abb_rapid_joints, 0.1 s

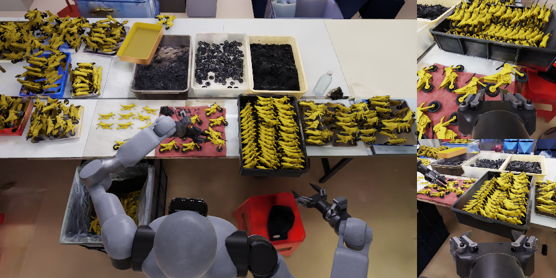R joints -132 49 108 121 51 -35 -55, 300 -451 206, 74 32 -59, 39 -92 -1, 90. L joints -4 -54 40 -82 -42 39 38, 589 -28 96, 22 -67 -71, -95 -32 1, 33. Camera -85 -47 1274, 49 1 -87, 5 -100 1
T_ROB_R: MoveAbsJ [-131.8,48.9,108.1,120.8,51.0,-34.7,-54.7], vmax, fine, tool0;
T_ROB_R: g_MoveTo 89.8;
T_ROB_L: MoveAbsJ [-4.3,-54.0,39.8,-81.6,-42.4,39.5,38.0], vmax, fine, tool0;
T_ROB_L: g_MoveTo 33.0;

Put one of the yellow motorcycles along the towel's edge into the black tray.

T_ROB_L: MoveAbsJ [-8.9,-52.9,40.6,-83.6,-45.1,42.1,38.4], vmax, fine, tool0;
T_ROB_L: g_MoveTo 17.9;
